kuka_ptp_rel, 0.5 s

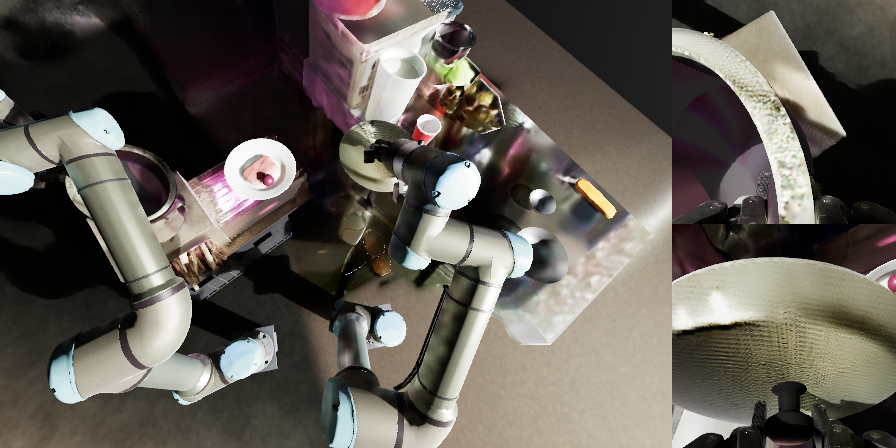R joints 67 -116 84 -101 -75 -16, 440 -212 643, 71 0 -70, 0 100 0, 35. L joints 105 -74 48 -68 -81 21, 524 570 489, 2 17 -99, 8 98 17, 26. Camera 75 16 1185, 32 -14 -94, -17 -98 9

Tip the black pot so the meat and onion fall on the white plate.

R: GRIP(0.1)
L: PTP_REL {A1 7.12, A2 3.61, A3 2.78, A4 1.03, A5 -11.72, A6 0.45}
L: GRIP(0.0)
